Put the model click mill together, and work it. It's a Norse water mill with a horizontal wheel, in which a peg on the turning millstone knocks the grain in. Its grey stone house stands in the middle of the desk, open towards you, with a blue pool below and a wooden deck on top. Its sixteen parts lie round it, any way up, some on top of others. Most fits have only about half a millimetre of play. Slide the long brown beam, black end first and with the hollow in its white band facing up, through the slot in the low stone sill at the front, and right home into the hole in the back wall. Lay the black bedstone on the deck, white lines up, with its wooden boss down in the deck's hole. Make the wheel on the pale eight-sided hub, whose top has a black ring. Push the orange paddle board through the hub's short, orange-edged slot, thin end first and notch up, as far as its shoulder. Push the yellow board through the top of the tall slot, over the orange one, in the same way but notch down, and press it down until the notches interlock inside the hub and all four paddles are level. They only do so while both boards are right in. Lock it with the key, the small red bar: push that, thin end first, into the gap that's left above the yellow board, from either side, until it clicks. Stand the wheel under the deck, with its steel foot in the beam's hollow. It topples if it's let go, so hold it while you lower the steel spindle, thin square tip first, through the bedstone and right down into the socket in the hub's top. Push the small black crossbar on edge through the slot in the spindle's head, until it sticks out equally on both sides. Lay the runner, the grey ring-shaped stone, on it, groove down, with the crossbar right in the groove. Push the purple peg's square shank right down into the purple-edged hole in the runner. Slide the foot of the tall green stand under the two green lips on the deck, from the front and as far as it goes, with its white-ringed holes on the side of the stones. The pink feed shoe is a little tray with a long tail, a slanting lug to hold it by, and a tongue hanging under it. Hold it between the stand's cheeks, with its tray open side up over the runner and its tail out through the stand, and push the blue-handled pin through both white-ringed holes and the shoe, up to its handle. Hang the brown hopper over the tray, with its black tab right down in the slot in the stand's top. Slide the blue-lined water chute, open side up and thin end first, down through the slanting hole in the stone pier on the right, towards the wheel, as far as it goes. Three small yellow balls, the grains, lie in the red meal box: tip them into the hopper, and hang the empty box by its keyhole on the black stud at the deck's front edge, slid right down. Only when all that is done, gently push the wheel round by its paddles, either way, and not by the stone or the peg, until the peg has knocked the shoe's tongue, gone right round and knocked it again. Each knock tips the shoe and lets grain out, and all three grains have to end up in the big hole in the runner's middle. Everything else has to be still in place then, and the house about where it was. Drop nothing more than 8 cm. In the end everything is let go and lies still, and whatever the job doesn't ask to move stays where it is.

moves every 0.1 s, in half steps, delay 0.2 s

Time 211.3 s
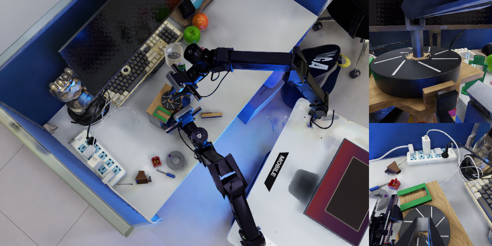C574 R481787356431550448440500580012 L482809358440497580580502560026

R506554503499502486490
R507552504499502486490
R510552504499502486490
R510548504501502487490
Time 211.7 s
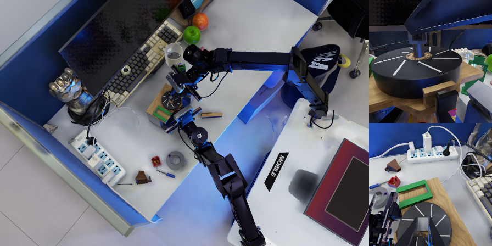C574 R481791356432551447440501580012 L482809358440497580580501560026

R510548504501504487490
R509550505499504486490
R509548505499504486490
R512550505501504484490
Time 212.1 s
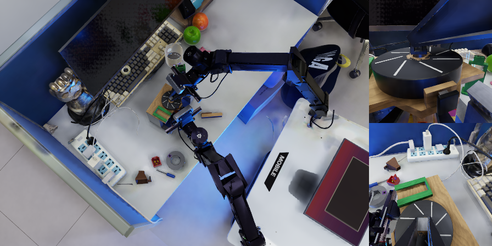C574 R481793356432550447439501580012 L482809358440497580580501560026

R514556505501504482490
R513554504502504480490
R513554504502504480490
R510544504501504484490
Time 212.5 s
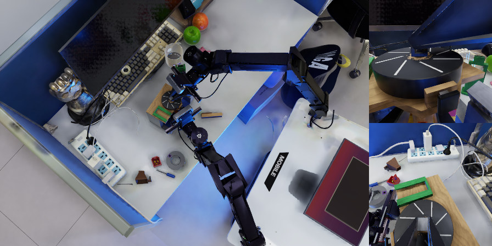C574 R481793357432550447439501579012 L482809358440497580580501560026

R509536502501504487490
R506530503501504490490
R506526503501504490490
R504520501501502493490
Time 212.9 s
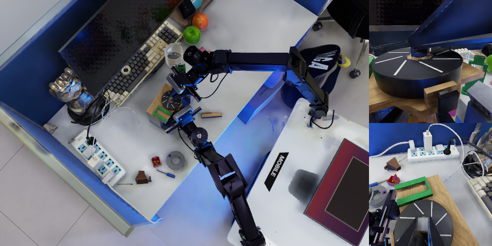C574 R481793357432550447439501579012 L482809358440497580580501560026

R501514501501502496490
R500510500
R500506500
R500508500
R500508500
R500508500
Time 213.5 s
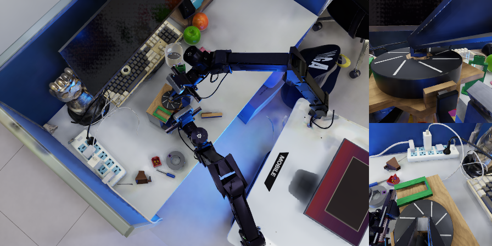C574 R481793357432550447439501579012 L482809358440497580580502560026

R500508500
R500508500
R500508500
R500508500
R500508500
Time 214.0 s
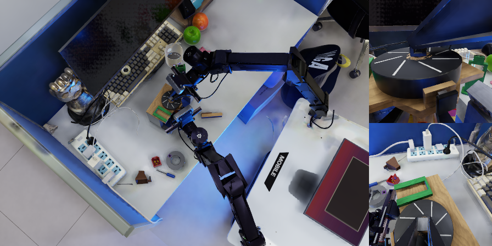C574 R481793357432551447439501580012 L482809358440497580580502560026

R500506500
R500506500
R500506500
R500506500
R500506500
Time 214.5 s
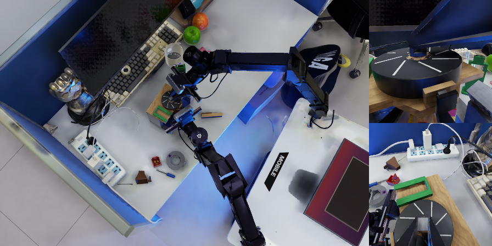C574 R481793357432551447439501580012 L482809358440497580580502560026

R501506501
R501504501
R500504500
R500504500
R501504501
hold
R500504500
R501504501
R501504501500500500514
R501504501500500500510
R503502500500500500507
R501492499
R501492499
R501492499
